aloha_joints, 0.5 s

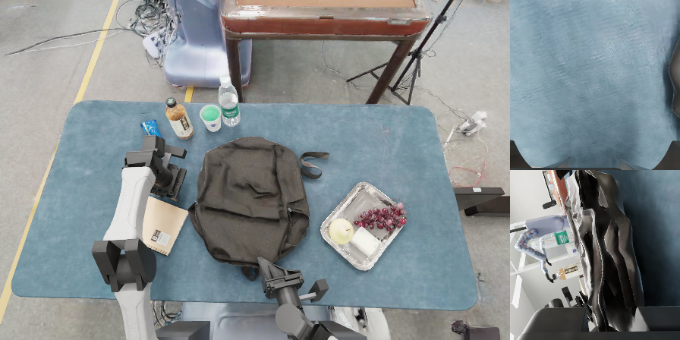R joints 51 77 11 44 34 114, 262 -23 90, 91 25 -32, -35 11 -93, 9. L joints 3 146 134 -72 3 18, 475 277 17, 11 -4 -99, -27 -96 1, 50. Camera 200 -17 885, 39 1 -92, -1 -100 -1
[0.050, 2.548, 2.340, -1.256, 0.050, 0.311, 0.67, 0.895, 1.349, 0.188, 0.769, 0.589, 1.993, 0.13]

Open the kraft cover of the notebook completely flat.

[0.053, 2.542, 2.331, -1.258, 0.058, 0.318, 0.67, 0.895, 1.346, 0.188, 0.766, 0.590, 1.993, 0.00]
